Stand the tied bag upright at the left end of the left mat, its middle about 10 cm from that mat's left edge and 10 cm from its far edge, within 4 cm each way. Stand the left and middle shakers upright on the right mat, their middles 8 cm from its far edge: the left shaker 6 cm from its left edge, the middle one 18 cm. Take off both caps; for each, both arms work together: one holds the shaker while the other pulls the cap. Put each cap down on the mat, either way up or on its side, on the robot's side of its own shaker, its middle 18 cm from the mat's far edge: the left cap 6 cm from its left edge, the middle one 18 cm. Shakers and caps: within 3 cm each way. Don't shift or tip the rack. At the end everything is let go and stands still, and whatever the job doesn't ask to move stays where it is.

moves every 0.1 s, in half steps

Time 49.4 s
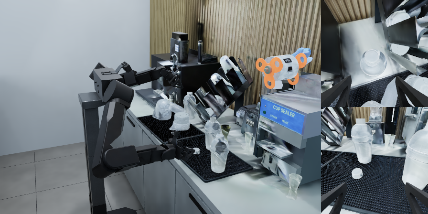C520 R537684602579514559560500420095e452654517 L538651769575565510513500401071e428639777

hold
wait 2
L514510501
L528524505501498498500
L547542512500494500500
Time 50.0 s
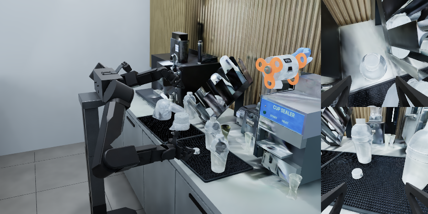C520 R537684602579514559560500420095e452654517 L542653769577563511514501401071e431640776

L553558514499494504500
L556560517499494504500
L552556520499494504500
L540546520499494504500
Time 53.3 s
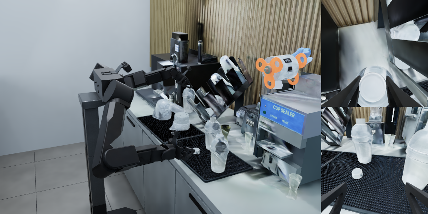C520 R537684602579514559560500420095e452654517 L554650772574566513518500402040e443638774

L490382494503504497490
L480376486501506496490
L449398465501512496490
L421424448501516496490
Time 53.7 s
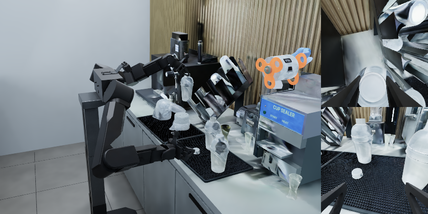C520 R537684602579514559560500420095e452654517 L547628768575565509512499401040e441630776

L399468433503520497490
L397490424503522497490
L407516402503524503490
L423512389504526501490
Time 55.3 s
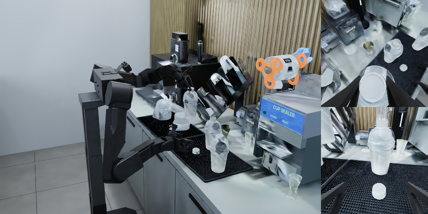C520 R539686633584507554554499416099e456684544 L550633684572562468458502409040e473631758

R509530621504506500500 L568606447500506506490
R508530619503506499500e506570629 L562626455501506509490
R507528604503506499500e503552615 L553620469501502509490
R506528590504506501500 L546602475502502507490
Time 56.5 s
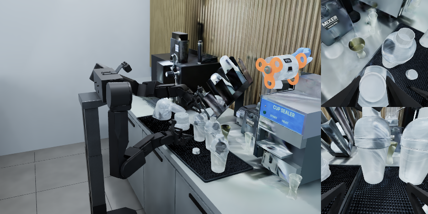C520 R540692661587503548548500413099e459700574 L564662674568564464453500412040e478644747

R502502505 L504514495
L502510494
L500508496
L499508497
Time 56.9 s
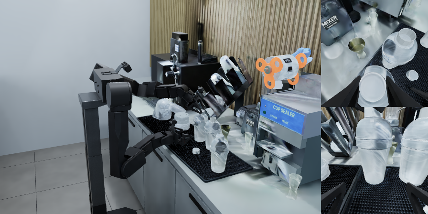C520 R541692662587503548548499413099e459700574 L564663674568564464453500412040e479644746

L498506499
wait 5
R520502510
R537504521
R564504535
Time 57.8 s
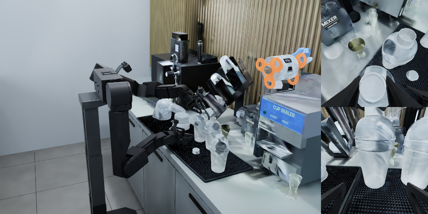C520 R545692665587503549549499413099e463700578 L564663674568564464453500412040e479645746

R574506542
R581510540
R579512535
R562514524
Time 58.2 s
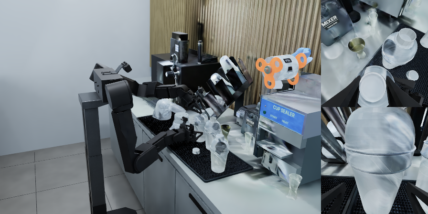C520 R559692674587502549549499413099e474699587 L564663674568564464453500412040e479645746

R547514518
R524510505500502504460
R511508498500502504460
R502502494502500501460
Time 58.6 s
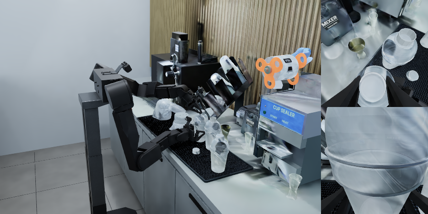C520 R564693675588502548548499412079e478698590 L564663674568564464453500412040e479645746

R499504497502500501460
R499504497501500503460
R499506497501500503460
hold
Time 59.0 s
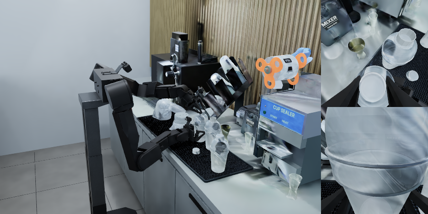C520 R564693675588502548548499412079e478698590 L564663673568564464453500412040e479645746

hold
R501504498 L500494500
R501504498 L500486500
R501508498 L500474500
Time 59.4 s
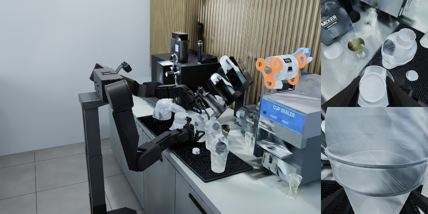C520 R563693675588502548548499412079e478698590 L564663673567565464453500412040e479645746

R501510498 L502462501
R503510499 L502450501
R503510497 L506440502
R503510497 L504434500500502494490
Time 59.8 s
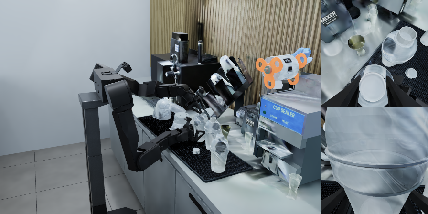C520 R563693676587501549549500413079e478698590 L564663674565568466454499411040e480643746

R505510491 L505424498499502491490
R506510490 L506420496497502490490
R506508490 L507414492496504488490
R505512487495502502490 L507418492495504485490
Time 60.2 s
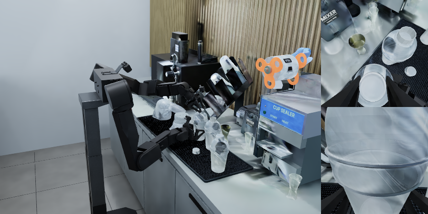C520 R563691677587500550550501413079e478699591 L563661674563570466454499411040e480642746

R505516487495502502490 L509422493495502485490
R506520485495504502490 L507428492495502485490
R506520485494504504490 L508428490495504485490
R506520485494504504490 L508428490495504485490
R505520487495504502490 L507428492497504486490
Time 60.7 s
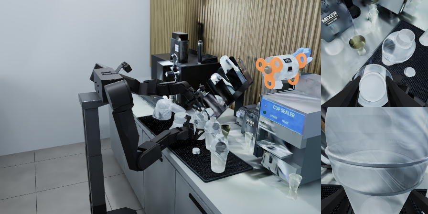C520 R563690677587499550550501413079e478698591 L563660674563569466454498411040e481641746

R503526486494502504490 L505436491497502486490
R499538485493502508490 L505450493498502489490
R498522489 L499502497
R500504494 L500540506503498508490
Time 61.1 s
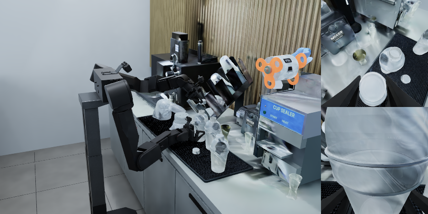C520 R563693676587502549549501413079e478699591 L564647672569562463452502413040e482637746

R500504494 L499538508502496507490
R500504494 L501522509
R500504496 L503510510
R500502496 L503506508
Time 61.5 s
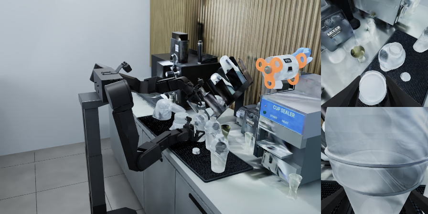C520 R563693676587502549549501413079e478698590 L564650672568564463452501412040e481638746

R501504496 L502504505
R501502498 L503502503
hold
hold
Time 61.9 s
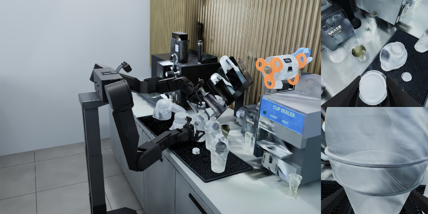C520 R563693676587502549549501413079e478698590 L564650673568564464453501412040e481638746

hold
hold
R500502500500500500518
R500502500500500500518
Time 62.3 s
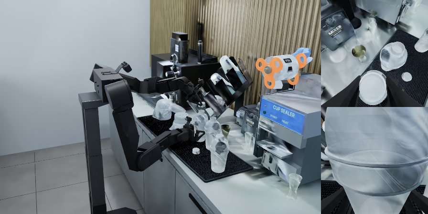C520 R563694676587503549549500413086e478698590 L564650673568564464453501412040e481638746

R500502500500500500517
R500488506
R502478511
R501480509
R502482507
R481484493 L478498489
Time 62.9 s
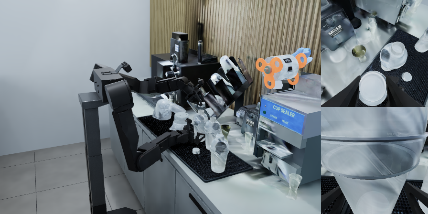C520 R563696675587504548548500412095e476699589 L564651674568564465454501411040e481639746

R460484480 L457498479
R424486464 L426496454500506500490
R403498447 L408490445499508497490
R404490420497496501500 L403500441499510497490
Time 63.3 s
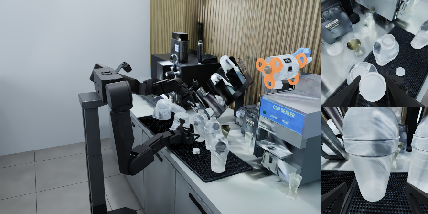C520 R550694667588504548548500412095e467699580 L553652668568565467456500410040e480643746

R416476401499494502500 L400516442499510497490
R449466373498492499500 L423560455499508497490e477562487
R473468361499492502500 L444592463498508499490e466578487
R488466354496494500500 L469624481498504506490
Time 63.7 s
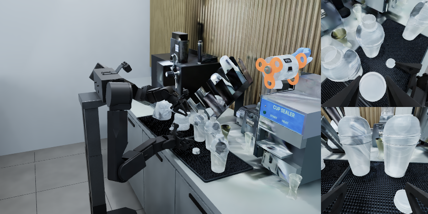C520 R541691643585508553553501415095e458691555 L541665660568563463453500412040e476654744

R487464358496492500500 L490626498
R482468364495490502500 L508628514
R484472363492492503500e462386376 L510636519505496504490
R486476381493494502500e465394403 L505622515504498506490e461552489
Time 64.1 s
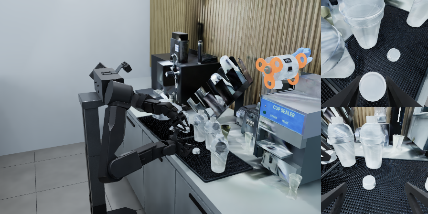C520 R539686616581511557558501418095e453672530 L541688660568563462451501413040e468664742

R489480397496496500500 L505604515e466544487
R490488427495494502500 L508576514
R494492444495496502500 L511552511
R496496473 L507538505
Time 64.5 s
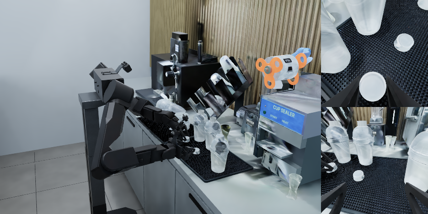C520 R538683603579513560560500420095e450658519 L542703662567564464452500412040e464670740

R496504488 L501538503
L498526499500500500532
L500510500500500500532
L501500498500500500530
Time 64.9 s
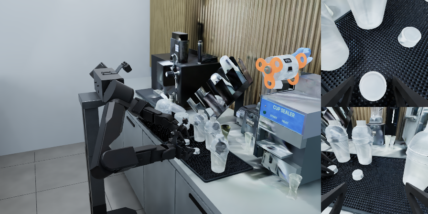C520 R538683603579513560560500420095e450657519 L542707662568564464453501412066e463672740

L501498498500500500510
L500498496
L500498496
L500498496
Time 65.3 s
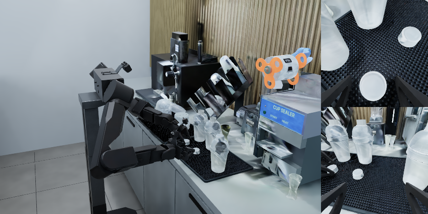C520 R537684602579513560560500420095e449657519 L542707662568564464453501412071e463672740

L500498496
hold
hold
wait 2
L498482506
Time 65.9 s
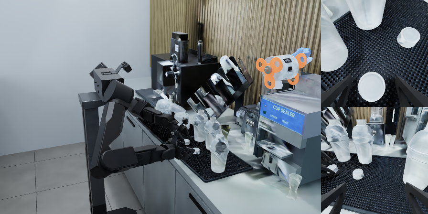C520 R537684602579513560560500420095e449657518 L542707662567565464453501412071e463671740

L495464513
L488438521
L481418527
L468406533498500493500
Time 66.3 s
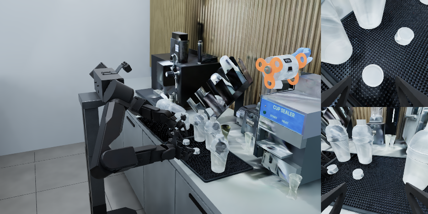C520 R537684602579513560560500420095e449657518 L537700665566567465453500412071e461670744

L452404529498502495500
L444414523498504495500
L452420520497502492500e472488534
L464436516498502493500e478492524
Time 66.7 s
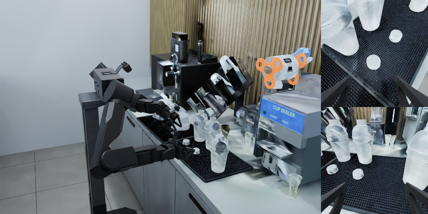C520 R537684602579513560560500420095e449657518 L528687669566566465453500412071e457667750

L472450513498500495500
L481474510
L492484505
L498492506
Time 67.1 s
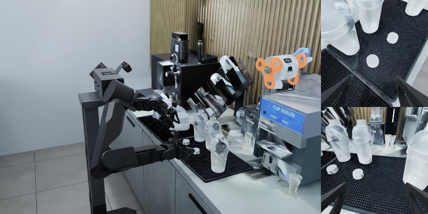C520 R537684602579514560560500420095e449656518 L525683669567565464452500412071e456666751

L498492506
L498492506
L498492506
L498494506
L499498504
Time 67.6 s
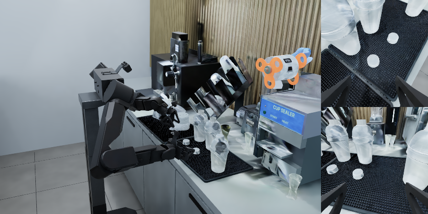C520 R537684602579514560560500420095e449656518 L525682670567565464453501412071e455666752

hold
hold
hold
hold
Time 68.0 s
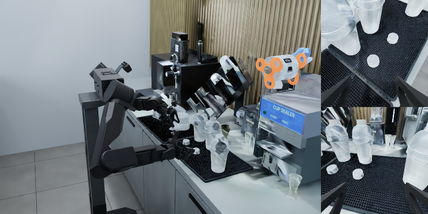C520 R537684602579514560560500420095e449656518 L525682670567565464453501412071e455666752

hold
hold
hold
hold
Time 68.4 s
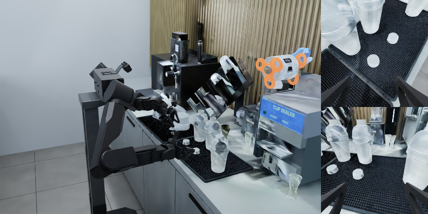C520 R537684602579514560560500420095e449656518 L525682670567565464453501412071e455666752

hold
hold
hold
hold
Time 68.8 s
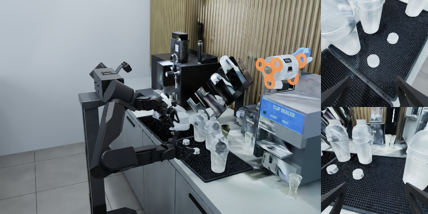C520 R537684602579514560560500420095e449656518 L525682670567565464453501412071e455666752

done
